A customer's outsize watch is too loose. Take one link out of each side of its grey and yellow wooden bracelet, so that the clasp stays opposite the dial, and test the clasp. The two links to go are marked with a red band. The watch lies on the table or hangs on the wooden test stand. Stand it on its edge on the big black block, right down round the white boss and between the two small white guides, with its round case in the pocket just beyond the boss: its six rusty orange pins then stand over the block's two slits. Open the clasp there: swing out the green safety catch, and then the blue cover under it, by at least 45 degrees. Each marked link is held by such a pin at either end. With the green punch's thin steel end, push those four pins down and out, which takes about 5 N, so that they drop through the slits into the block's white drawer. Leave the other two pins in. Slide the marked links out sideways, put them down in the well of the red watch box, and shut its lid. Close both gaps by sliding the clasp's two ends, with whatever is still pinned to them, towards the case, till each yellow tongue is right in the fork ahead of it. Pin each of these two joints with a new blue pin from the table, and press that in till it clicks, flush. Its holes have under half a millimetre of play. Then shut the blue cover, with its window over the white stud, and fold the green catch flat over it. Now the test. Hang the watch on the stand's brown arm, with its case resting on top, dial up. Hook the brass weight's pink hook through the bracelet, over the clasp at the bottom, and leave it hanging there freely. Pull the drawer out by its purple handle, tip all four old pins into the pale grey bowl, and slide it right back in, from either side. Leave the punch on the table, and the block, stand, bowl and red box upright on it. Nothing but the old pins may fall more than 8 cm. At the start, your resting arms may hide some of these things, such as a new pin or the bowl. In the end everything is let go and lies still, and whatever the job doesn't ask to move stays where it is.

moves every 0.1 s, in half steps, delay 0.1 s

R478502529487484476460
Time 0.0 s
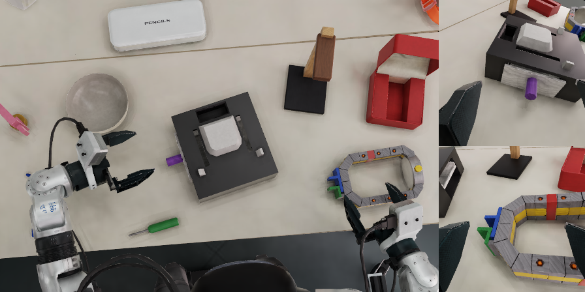C576 R566715279468536588595514528083e569693199 L465711297587527541548475416083e438697234

R454504556474468454460
R449508564462456436464
R465514552458458436483
R482518540456460437494
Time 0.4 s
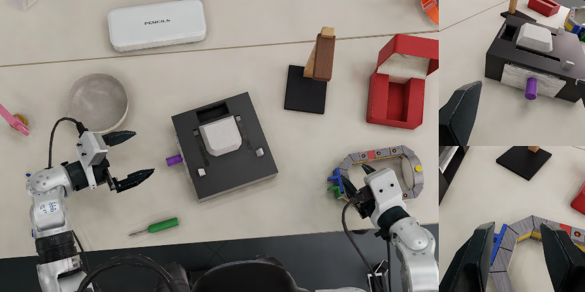C576 R559715291465560572585488551033e581688215 L465711297587527541548475416083e438697234

R495518534458462438500
R513522526456464435500
R519522523456464435500
R532524515456464435500
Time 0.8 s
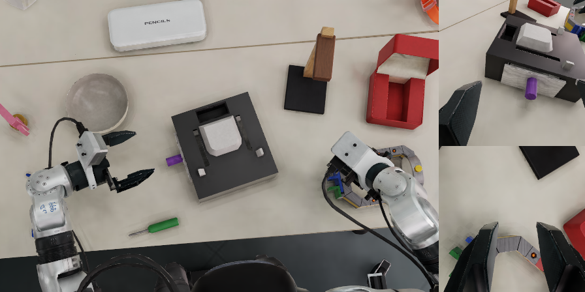C576 R556714299477584549558472576033e586674239 L465711297587527541548475416083e438697234

R548530507455466433500
R568532501454466425500
R577526501456464423500
R587518498458462422500
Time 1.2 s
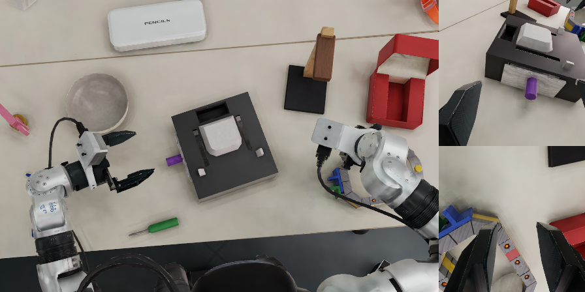C576 R561717301504597523525476594033e582666254 L465711297587527541548475416083e438697234

R593508499462458424500
R604500494464456426500
R613496489465454429500
R577492495480470453500
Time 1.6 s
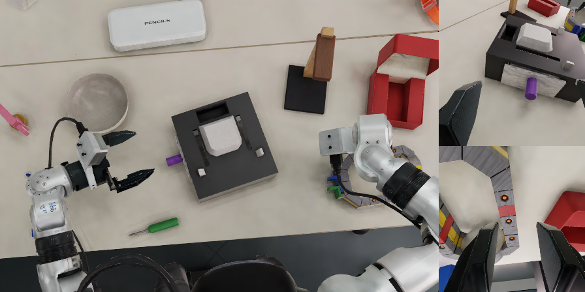C576 R577720298541591506491498600033e579665258 L465711297587527541548475416083e438697234

R542486504495488477500
R515484510505498493500
R509484511506502497500
R506484513506502499500
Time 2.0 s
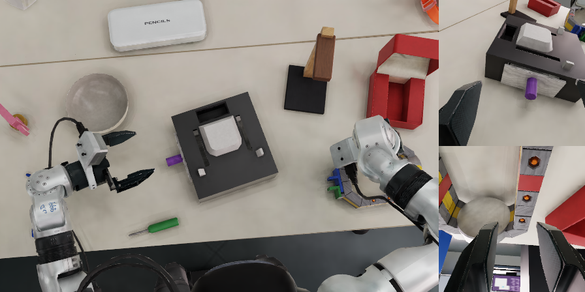C576 R582720297549587504484504599033e579665258 L465711297587527541548475416083e438697234

R504486513506502499500
R505490509
R503494506
R501494504
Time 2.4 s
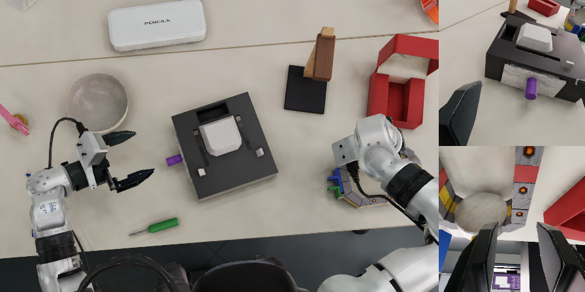C576 R582718298549587506485502599033e579664258 L465711297587527541548475416083e438697234

R499496504
hold
hold
hold
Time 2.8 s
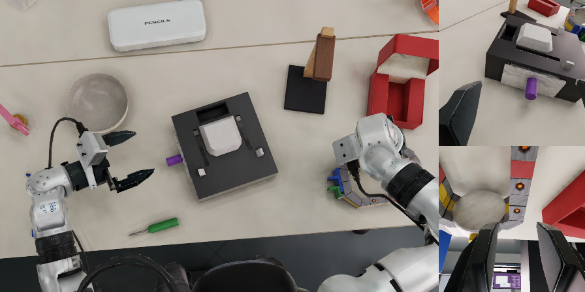C576 R582718299549587506485501599033e579665258 L465711297587527541548475416083e438697234

hold
R504516501
R510530501502502500500
R516538502
R516536502
R516534502
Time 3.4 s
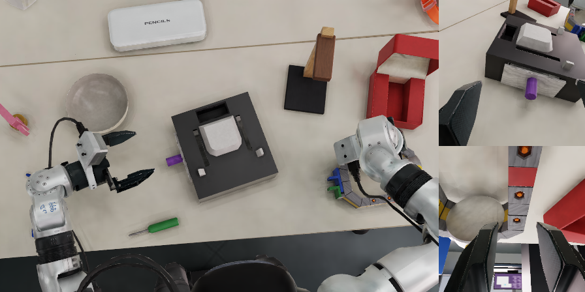C576 R585722300550586507486500599033e579667258 L465711297587527541548475416083e438697234

R516536498
R510526497
R503514496
R499508496498500502468
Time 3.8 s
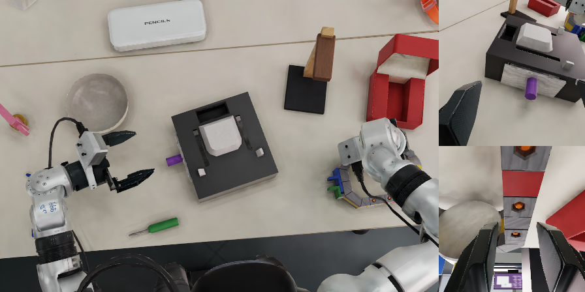C576 R587726300550586508486499599033e579668258 L465711297587527541548475416083e438697234

R497508495498500502468
R497508495498500502483
R497508495498500502485
R497508495498500502485
